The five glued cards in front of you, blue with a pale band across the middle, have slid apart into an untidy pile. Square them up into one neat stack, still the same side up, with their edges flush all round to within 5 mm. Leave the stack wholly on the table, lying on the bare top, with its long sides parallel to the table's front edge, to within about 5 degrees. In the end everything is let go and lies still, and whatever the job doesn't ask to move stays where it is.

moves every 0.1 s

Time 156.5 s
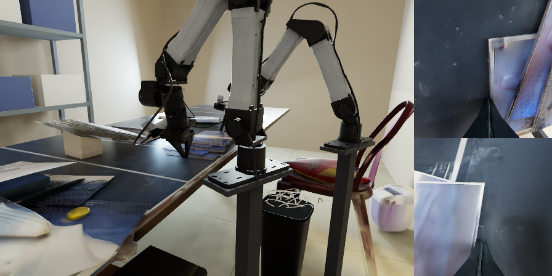C514 R517556509433574498519520596000 L488555432516595528536468588000

R499501480498501498500 L503500523
R499501480498502498500 L503500524503501501500
R498501479498501498500 L503500525504501501500
R498501478 L503500525504501501500
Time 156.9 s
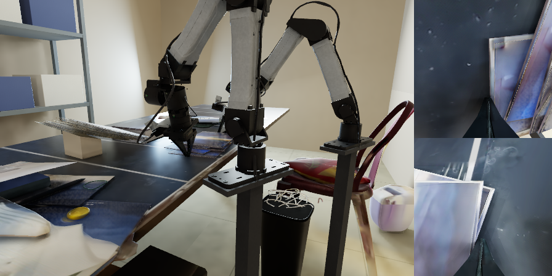C514 R515556504433574498519520596000 L489555436516595527536469588000

R498501479 L503500526504501501500
R498501479 L503500527504501500500
R498501479 L503500528505501500500
R500501484 L502500523505501500500
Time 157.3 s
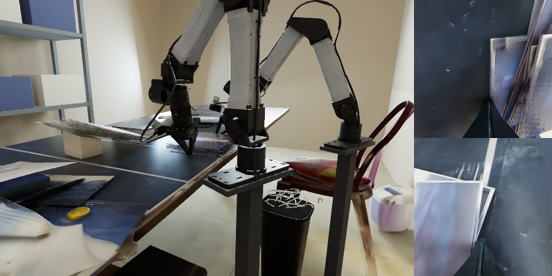C514 R512556498433574498519520596000 L490555440516595526535470588000

R501501485 L502500522506501501500
R502501486 L502500522506501501500
R501501485498500499500 L503500524506502501500
R502501486 L502500523506503501500
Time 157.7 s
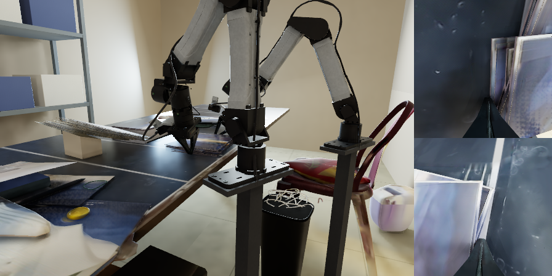C514 R511556496432574499520520596000 L491555442515595526535470589000

R502501486 L502500522506503500500
R501501485497499498500 L502500523506503500500
R500501483498499498500 L503500525506503500500
R500501481497499498500 L503500526507503500500
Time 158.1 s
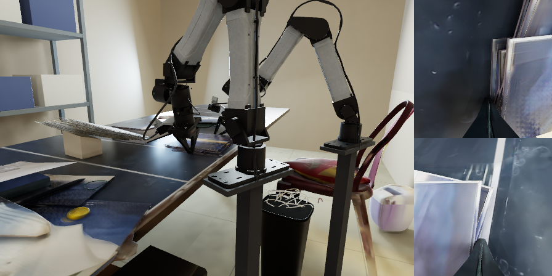C514 R511556496433574500522519596000 L491555442515596524534472590000

R500501481497498499500 L503500526508503500500
R500501481496497499500 L503499526509503500500
R501501481496496499500 L503499526510503500500
R501501481496496499500 L503499526510504500500
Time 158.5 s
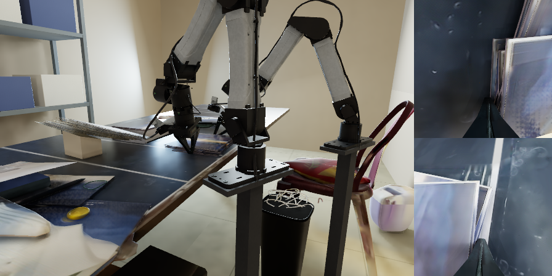C514 R511556496433574502523518595000 L491555442515596523534473590000

R501501481496496499500 L503499526510504500500
R501501481496496499500 L503499526510504500500
R501501481496496499500 L503499526510504500500
R501501481496496499500 L503500526510504500500
R503501493496495499500 L500499511510504500500
R505501505496495499500 L496499497510504500500
R506501511496495499500 L495500489510504500500
R504493510499490498500 L496492489507512502500
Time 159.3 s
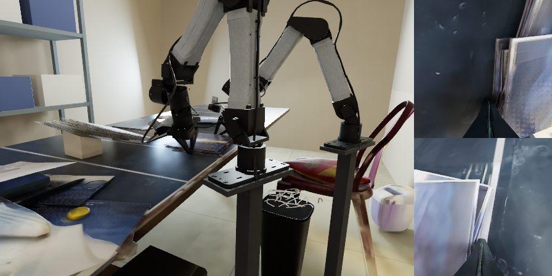C514 R511556497433574498520521596000 L490555441517594530533466588000

R503485510503486498500 L496484492503520505500
R504479503507482498500 L495479498502527507500
R504475496509479499500 L490475503502530508500
R507475485510477500500 L484477508503532509500
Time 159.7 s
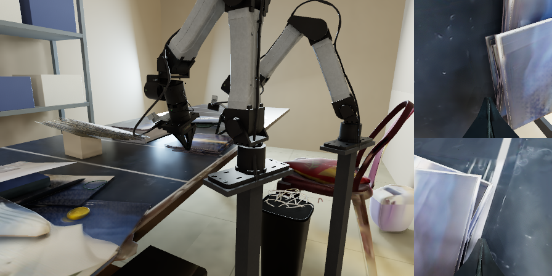C514 R514554498438578491507517598000 L488550440520594528553466578000

R508471478510477503500 L482482509502532508500
R508469473511477505500 L479489509500532507500
R510471466511476506500 L478493510499531506500
R513478461510476505500 L476494511500531507500
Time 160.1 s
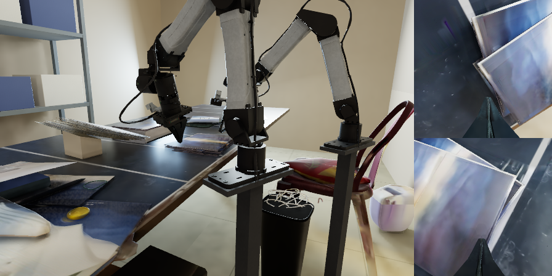C514 R517549491439578485486507599000 L481546444522594524574467559000

R514481461509477505500 L476493512501531507500
R511482462509478507500 L477494513502532507500
R509482462509478508500 L479495513502532507500
R506483461509478509500 L481497514502532506500
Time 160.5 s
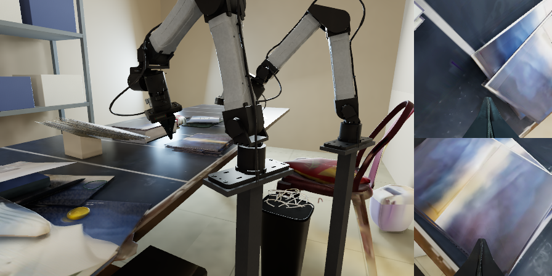C514 R522548479442578478465500594000 L473545448523595521589470535000

R502483462509478510500 L483498514502532506500
R498484462508478511500 L486500515503532505500
R495485462508479512500 L489501515503532505500
R492487462507479513500 L492503515504531505500
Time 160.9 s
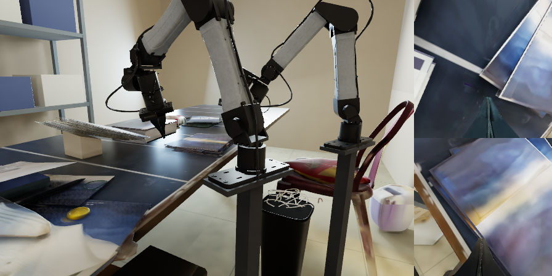C514 R523548468444578472448493585000 L467545452525595518596473512000

R490488461506479514500 L494504517504532505500
R487488464505480514500 L497504518504531504500
R487489468504482514500 L497504517504528503500
R488491473503485512500 L499503514503524503500
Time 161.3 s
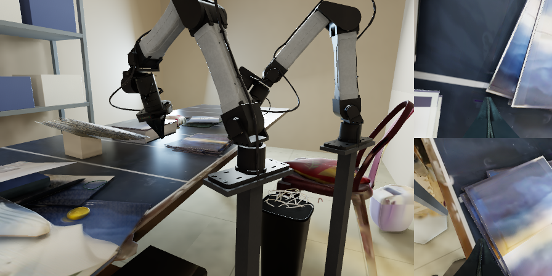C514 R521548456443574463432483571000 L464547457526595514596477483000

R491494483502490509500 L501502509502517502500
R492495485501492507500 L501501508502515501500
R493495487501492507500 L501501508502513501500
R493495486501492506500 L500501509502512501500
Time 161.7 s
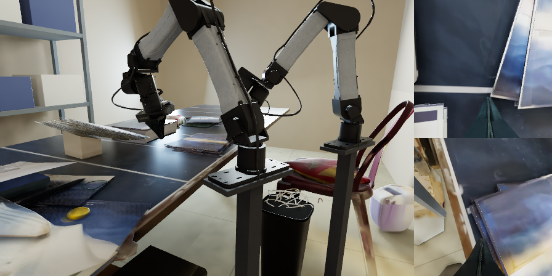C514 R520548452443572461428479566000 L463548459526596513593478472000

R494495487500493506500 L501501508502511501500
R494495488500493506500 L502501508502511500500
R494494489500494506500 L502501508502510500500
R494495489500494506500 L502501508502510500500
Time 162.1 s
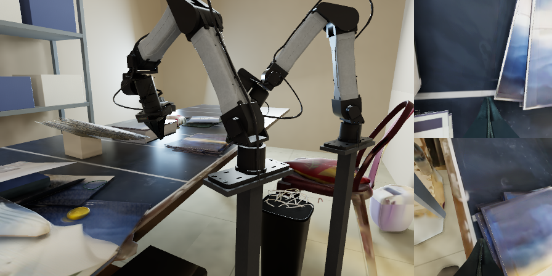C514 R519548448444571458424476561000 L463549460527596512591479464000

R495495489500494505500 L503501508502509500500
R496495492499495504500 L503500507502507500500
R496495495499496504500 L503499506501505500500
R496493497499497504500 L503499506501504499500
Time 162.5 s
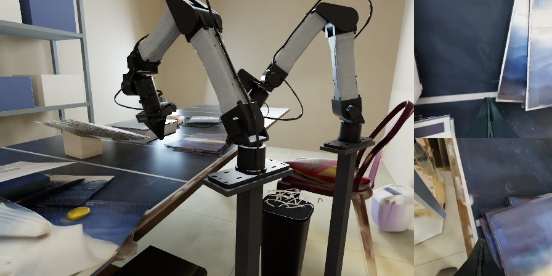C514 R518549447444571457423475558000 L463549461527596512589480460000

R496493498499498504500 L503499506501504499500
R496493498499498503500 L503500505501503499500
R496493498499498503500 L503500504
R497494498499499503500 L502500502
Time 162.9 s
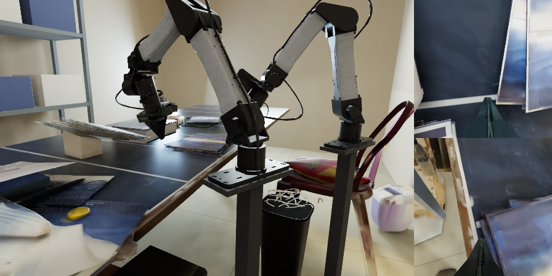C514 R518549446444570456422474558000 L463549462528595511588480458000

R497495499
R497495500
R499497500
R500498500
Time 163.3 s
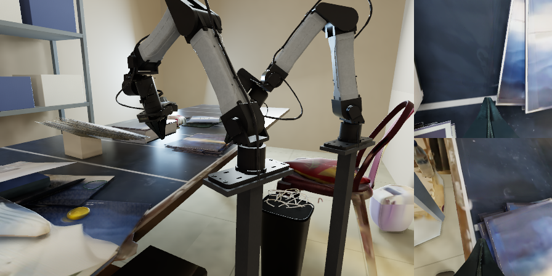C514 R517548446443569455423473557000 L463549462528595512588479457000

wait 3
R501506498 L501505500
R502512496 L502510501
R502512496 L502511501
R500515497 L503513500
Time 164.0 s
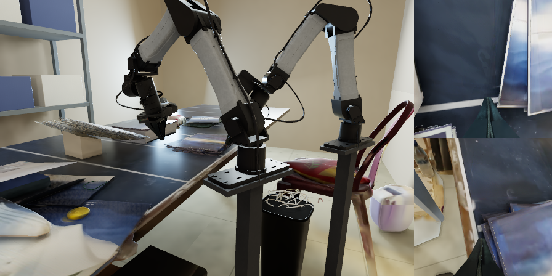C514 R518549445442568455422472557000 L463550462528595512588479457000

R499517499 L503514500
R500518500 L502514500
R501515500 L502511500
R500513500 L502511500
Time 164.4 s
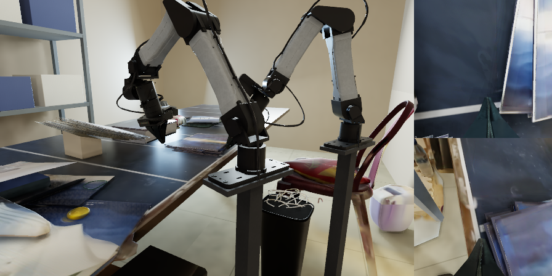C514 R518552445442568454423472557000 L463553462528595512588479457000

R499514500 L502510500
R500517500 L502512500
R501517500500501497500 L503512499
R502514500500501497500 L503510499
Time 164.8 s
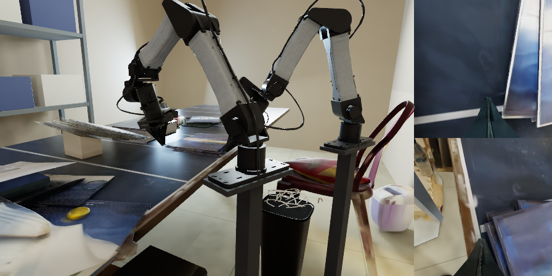C514 R518554445442568454423472557000 L463554462528595512588479457000

R501510500 L502507499
R501509500 L502505500
R502509500 L502505499
R502509500 L502504499
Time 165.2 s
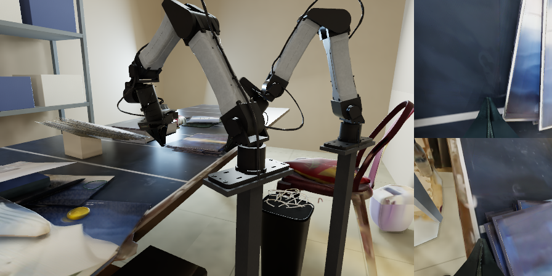C514 R517555445442567454423471557000 L463555462528595512588480457000

R502509500 L502503499
R502508500 L502503499
R501505500 L502503499
R501503500 L502503499
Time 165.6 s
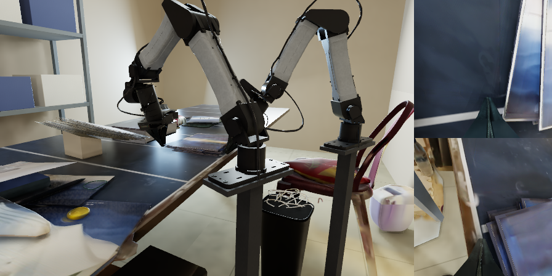C514 R517556445442568454422472557000 L463555462528595512588480457000

R501503501 L502503499
R502503501 L502503499
R502503501 L502503499
R502503501 L502503499
R502503501 L502503499
R502503501 L502503499
R501503501 L502503499
R501502501 L502503499
R501502501 L502503499
R501502501 L502503499
R502502501 L502503499
R501502501 L502503499
R501502500 L502503499
R501502500 L502503499
R502501500 L502501499
R502500500 L502499499
R497500501501501499500 L506499496500501496500
R491500502 L510499493500502492500
R487500502 L513499489500502490500
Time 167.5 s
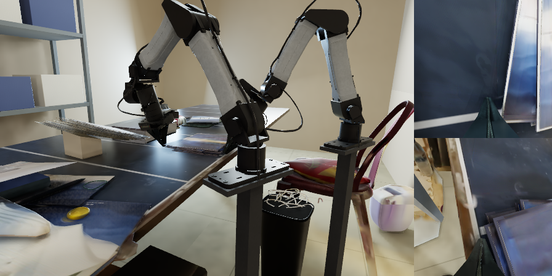C514 R516556445442568455423472557000 L465555463531594512587478456000

R485501502502501500500 L514500485500503489500
R487501502 L514500483500503490500
R486501502 L515500481499503490500
R485501503 L517501479498503490500
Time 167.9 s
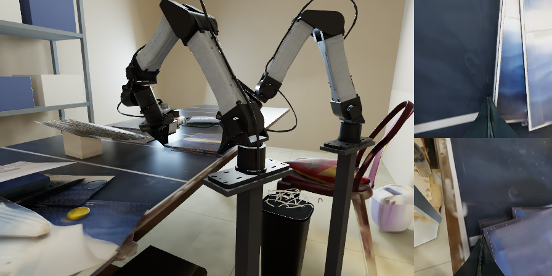C514 R512556444443569454422473557000 L466555461537592516585474453000

R483501503 L520501476497503490500
R481501505503503501500 L523501473496503489500
R480501507503503502500 L526502470494503488500
R484501508503504502500 L524502472493503490500
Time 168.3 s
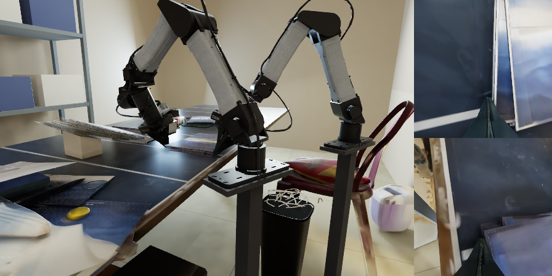C514 R509556442444569453421474556000 L467555459540589520583473451000

R483501511504504502500 L525502472491503490500
R483501511504504502500 L526502472490503491500
R481501513504504503500 L527502472490503490500
R482501513504504503500 L528502471490502490500
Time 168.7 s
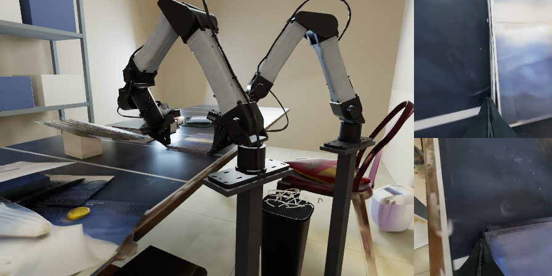C514 R506556442445569453421474556000 L469555458542588520582472450000

R483501514504504503500 L527502472490502491500
R482502515505504503500 L527502472490502491500
R481501516505504503500 L528502471489502490500
R482501516505504504500 L528502471488502489500
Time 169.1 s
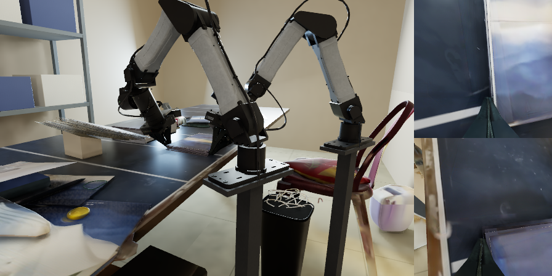C514 R506556442447570452420477555000 L469555458541589522582475448000

R482501516505505505500 L529502472488502489500
R482501516505505506500 L529502471488501488500
R482501516505505506500 L529502472487501488500
R482501516505505506500 L529502472487501488500
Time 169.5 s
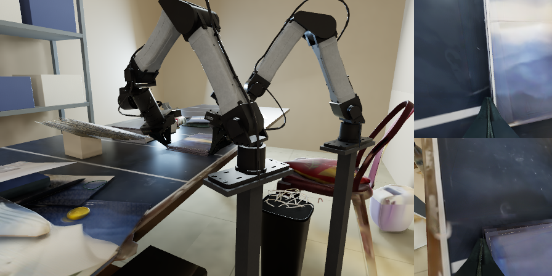C514 R506556442447570452420477555000 L469555458541589522582476448000

R482501516505505506500 L529502472487501488500
R482501516505505507500 L529502471487501488500
R482501516505505507500 L529502472487501488500
R492501510505504506500 L516502481489499491500
R502501504504504506500 L504501490491498494500
R511501498504503506500 L492501499494497498500
R511501499504504504500 L491501500495497499500
R515487507502503500500 L492488509497497502500
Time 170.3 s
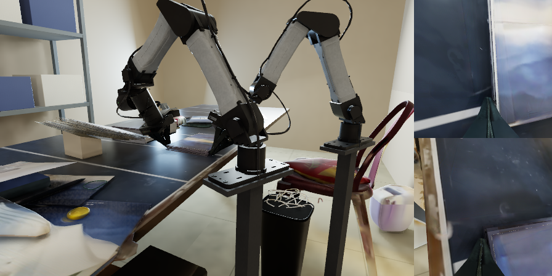C514 R507556442441568456423470557000 L468555458543588521582471450000

R519474514 L493476518498497504500
R525472526 L501474527499497504500
R523469534499499501500 L510478532500498502500
R517471533499497504500 L515485526
